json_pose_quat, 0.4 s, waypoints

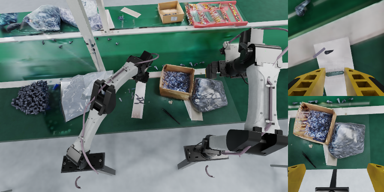R 274 -356 309, 43 2 -90, -2 -100 -3, 94. L 468 -12 33, 31 -4 -95, -35 -93 -7, 28. Camera -122 -8 871, 49 -1 -87, -7 -100 -3
{"right": {"position": [0.274, -0.356, 0.309], "rotation": [0.013, -0.975, 0.013, -0.222], "gripper": 0.094}, "left": {"position": [0.468, -0.012, 0.033], "rotation": [0.009, -0.971, 0.180, -0.159], "gripper": 0.028}}

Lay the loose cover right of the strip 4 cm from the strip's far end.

{"right": {"rotation": [0.013, -0.975, 0.013, -0.223]}, "left": {"position": [0.475, -0.018, 0.036], "rotation": [0.000, -0.973, 0.150, -0.174], "gripper": 0.017}}
